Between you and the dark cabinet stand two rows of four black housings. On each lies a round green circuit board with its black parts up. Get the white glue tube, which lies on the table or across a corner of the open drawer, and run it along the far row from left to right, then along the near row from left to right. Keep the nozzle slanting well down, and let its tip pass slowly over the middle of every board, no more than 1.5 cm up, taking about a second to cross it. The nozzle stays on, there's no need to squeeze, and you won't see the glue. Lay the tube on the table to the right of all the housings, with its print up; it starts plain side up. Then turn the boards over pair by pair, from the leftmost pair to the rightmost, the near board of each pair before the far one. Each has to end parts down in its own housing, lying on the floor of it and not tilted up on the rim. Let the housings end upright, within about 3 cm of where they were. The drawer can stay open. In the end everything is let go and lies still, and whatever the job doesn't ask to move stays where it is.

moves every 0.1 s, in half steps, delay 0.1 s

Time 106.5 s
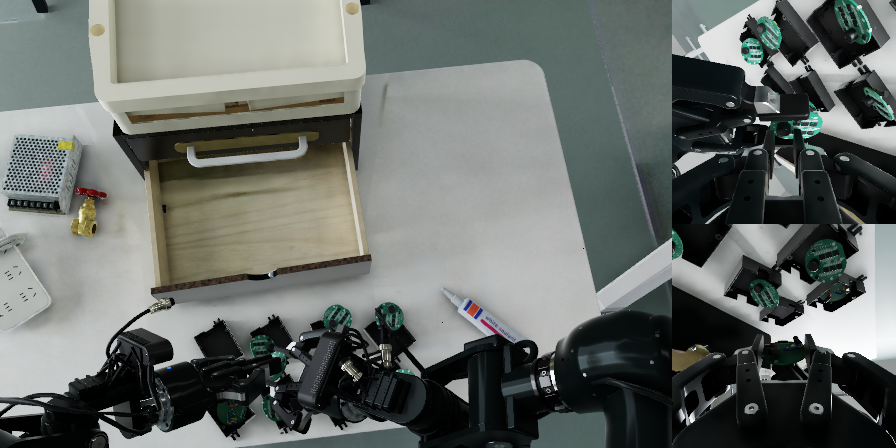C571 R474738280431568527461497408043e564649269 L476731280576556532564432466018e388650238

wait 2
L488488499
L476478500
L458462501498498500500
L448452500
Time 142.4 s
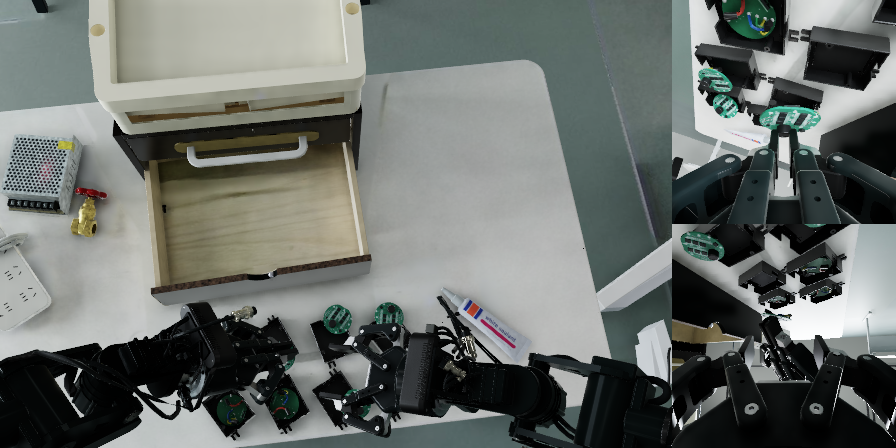C571 R491731278418554518478499402061e594660248 L482736283577559524548471417011e397654245

R461514509 L503468486506490452500
R471508506 L501482490502494470490
R486502505 L502488500501496486490
R494498501 L502498502500498496504
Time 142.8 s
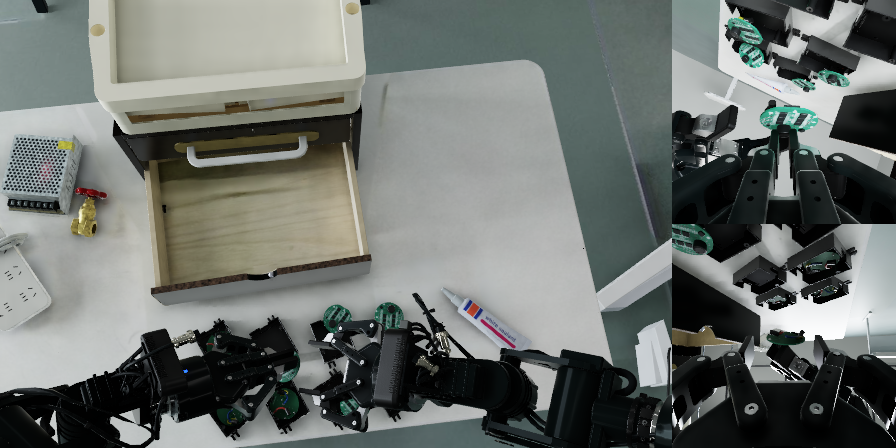C571 R485733279417553518479499402061e590663250 L483732281588538529543462418011e393661238

R498498502 L502498504500500500490
L502496502
L502496504502500498504
L502494504
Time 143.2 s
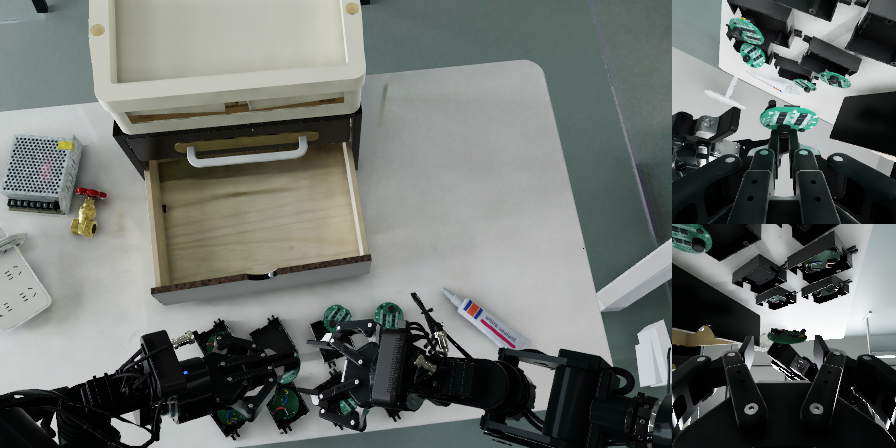C571 R485733279417553518479499402061e590663250 L483731281588538529543462418011e393662238

L500498502500500500490
hold
L500498502500500500504
hold
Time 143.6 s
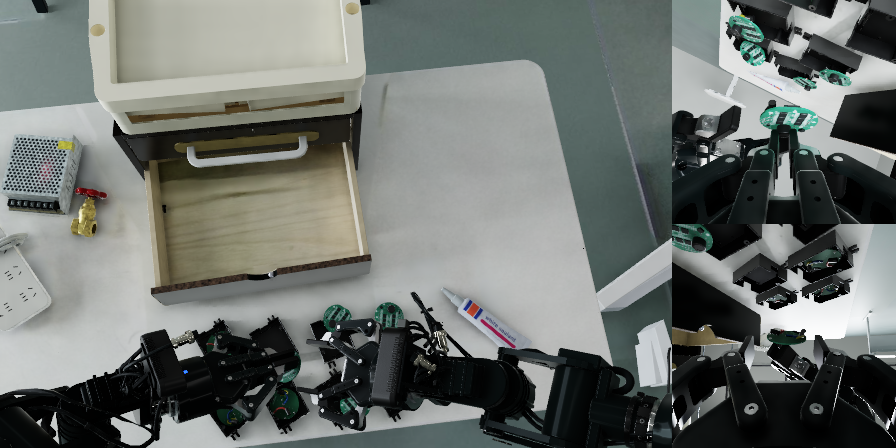C571 R485733279417553518479499402061e590663251 L483731281588538529543462418011e393662238

L500498502500500500490
hold
L500500500500500500504
hold
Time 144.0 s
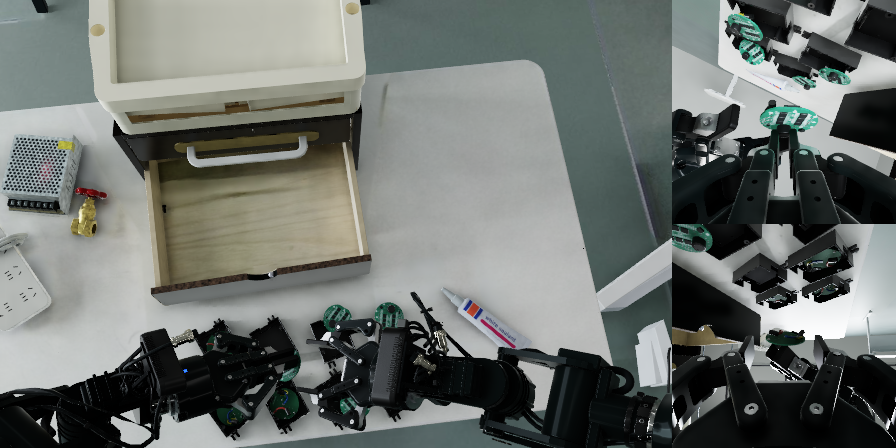C571 R485733279417553518479499402061e589663251 L483731282588538529543462418011e393661238

L500500500500500500490
R492504501
R486510501498500502500 L500500500500500500504
R474518502496502502500
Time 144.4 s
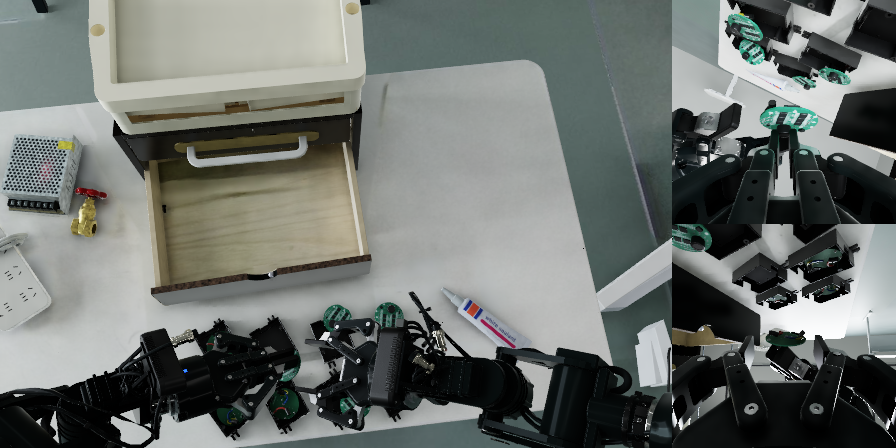C571 R484734280417553517479499402061e588665251 L483731282588538529543462418011e393661238

R466526503496504500500 L500500500500500500490
R470522500
R480514496496500500500 L500500500500500500504
R492508497
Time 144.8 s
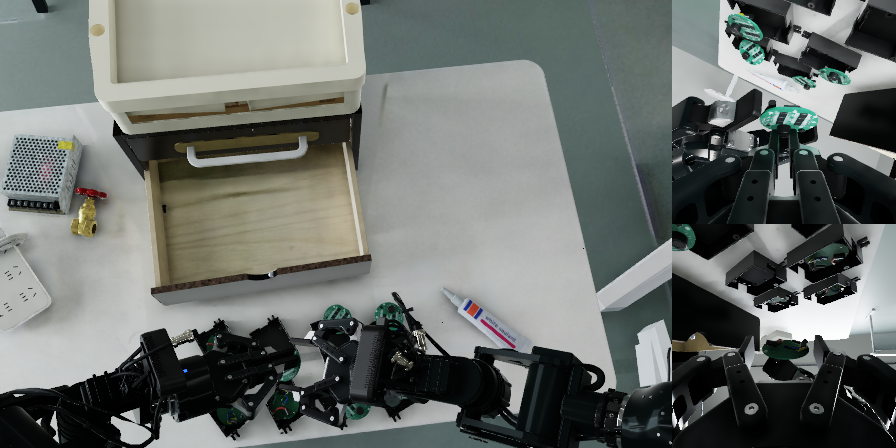C571 R479737280417553518477497403061e584668252 L483731282588538529543462418011e393661238

R498504498 L500500500500500500490
R500502498500500500472
R500502500500500500472 L500500500500500500504
R500500500500500500482
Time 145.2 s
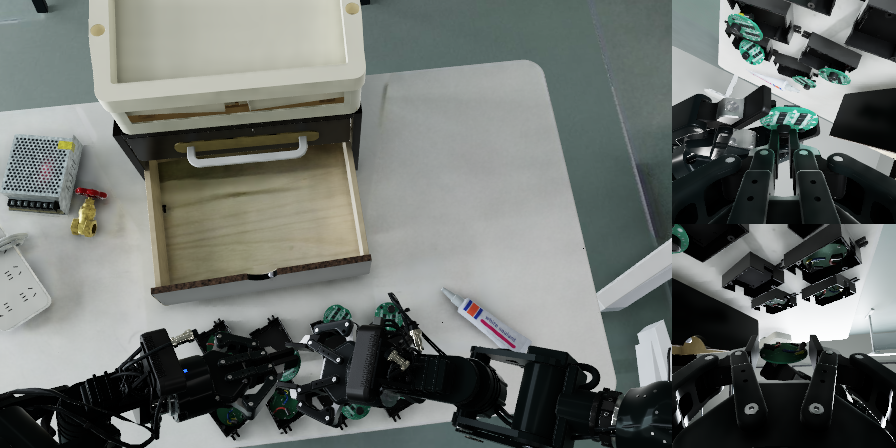C571 R478738280417553517477496403043e583668253 L483731282588538529543462418011e393661238

R500500500500500500491 L500500500500500500490
R502500500500500500491
R502500500500500500491 L500500500500500500504
R500500500
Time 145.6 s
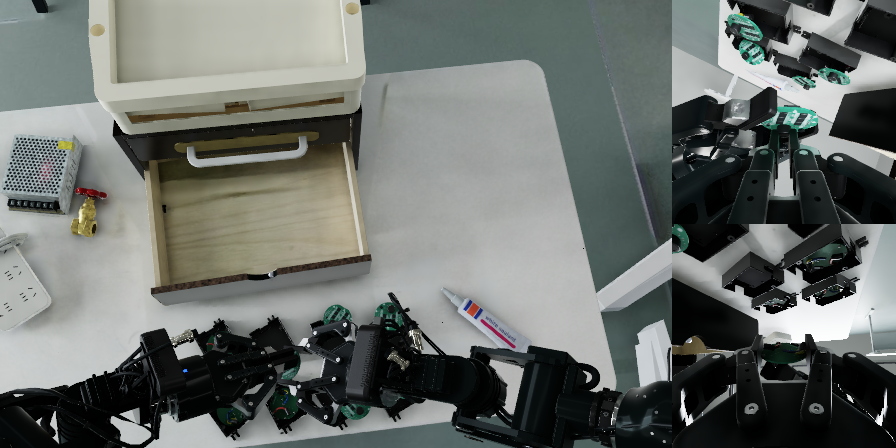C571 R478738280417553517477496403043e583668253 L483731282588538529543462418011e393661238

L500500500500500500490
L500500500500500500514
L500500500500500500507
L500500500500500500505
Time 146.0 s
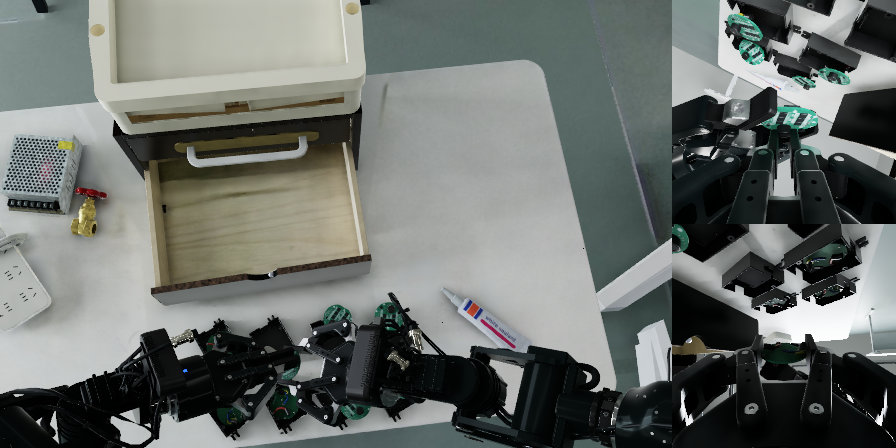C571 R478738280417553517477496403043e583668253 L483731282588538529543462418019e393661238

hold
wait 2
L488490497
L476480496
L456464496502500502500
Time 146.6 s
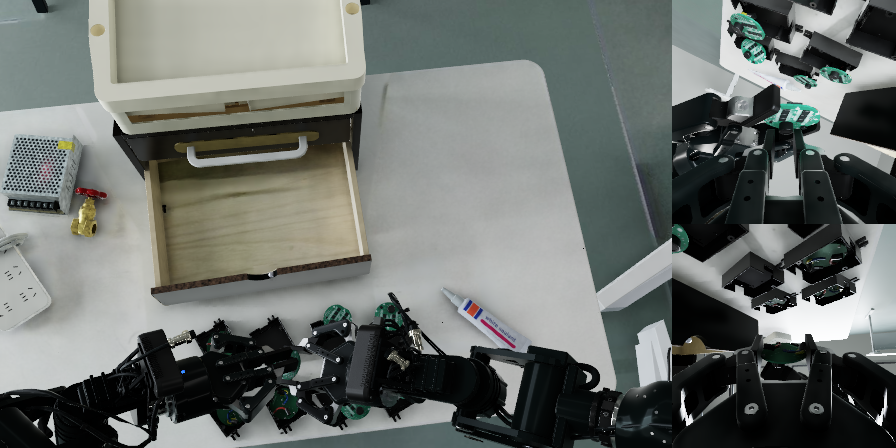C571 R478738280417553517477496403043e583668253 L481729281588537529543462418018e391659237

L444456495504500502500
R500502500490508501490 L459470491519500514500
R498504502478516504490 L477490482534502525500
R494508503455532508490 L498502470547508538522
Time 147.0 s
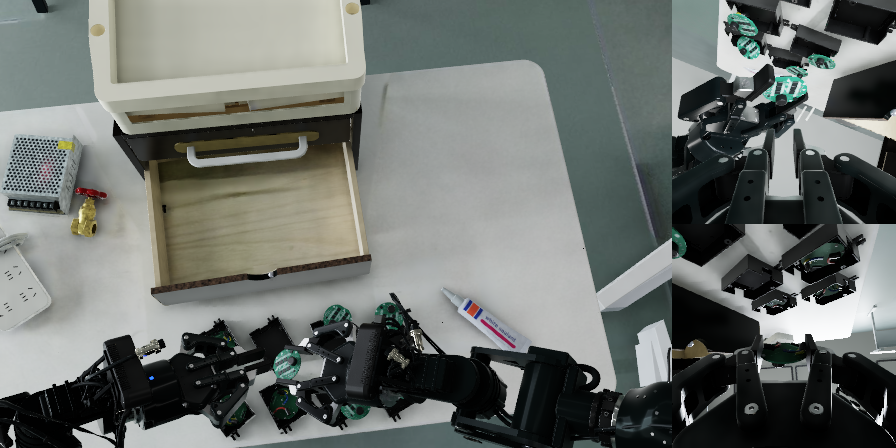C571 R478738281418554518472488405043e583670252 L474724279585542533545477413018e385652234

R492512505437546513490 L505510466556508549522
R488516505422556516490 L510504471543508540537
R488518505414562519490 L510502477528508526525
R486518505412566521490 L505502490515504515515
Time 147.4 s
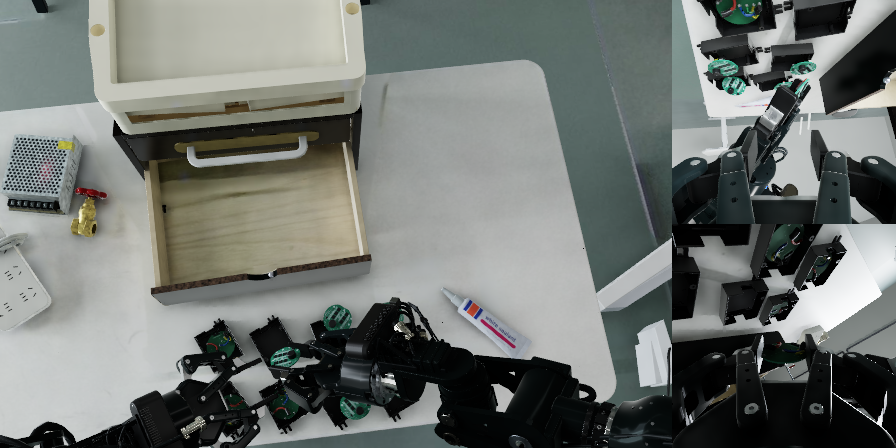C571 R477740283419555521444440443043e582675247 L475725274573552544540519410059e384648233

R486518505410566521490 L503502492504502504500
R484516505412566523490
R481516508414568523490 Le507492513
R483516509414568525490 Le507490513
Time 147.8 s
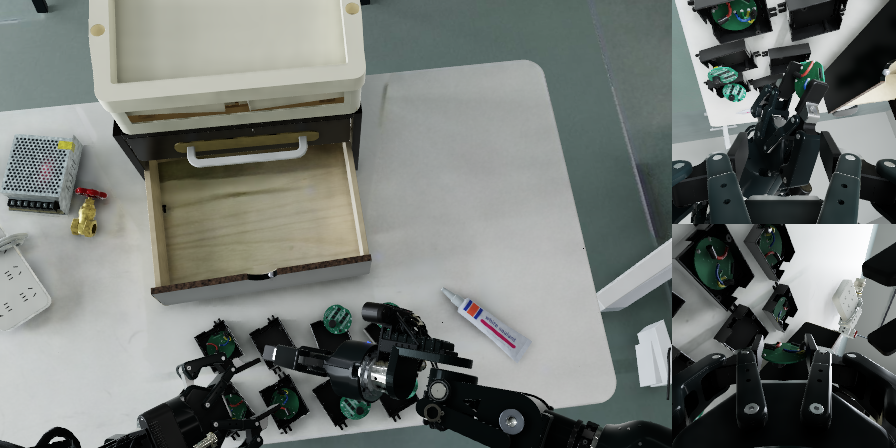C571 R474744286422557526451419531043e577684240 L475726273573553544539521410061e384647234

R481514508413568527490
R483516511415568527490e459540458
R481516510415570529490e455536462
R481516508417570531490
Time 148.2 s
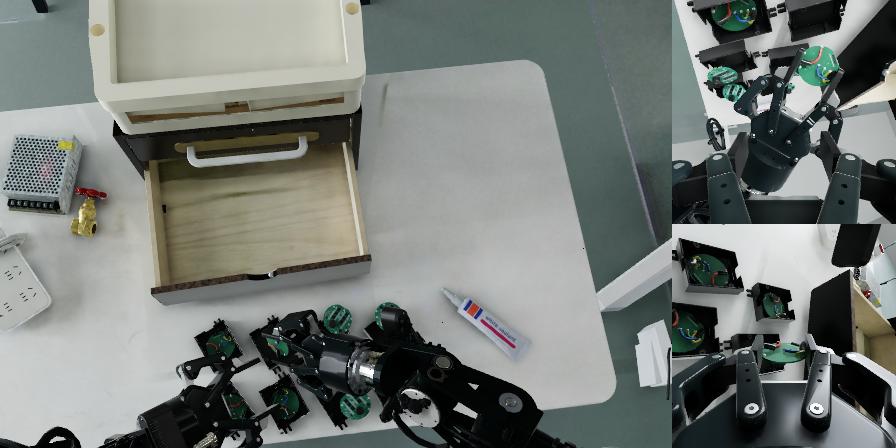C571 R472746290425559529491446584043e570691234 L475726273573553544539521410061e385647235

R483516511419568529490
R485520507434556527490
R484522503448544522490e470508494 Le507492513
R490526501467528513490e487500509 Le509492513
